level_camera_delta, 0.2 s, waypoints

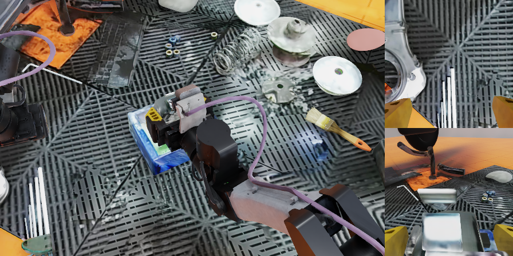R -6 686 492, -47 12 88, 88 -1 47, 76. L -296 662 402, -12 92 38, 96 1 30, 73. Camera 854, 4 84 54, 100 -5 0

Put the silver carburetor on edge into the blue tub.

R500510503501499501461 L500500500500500500501
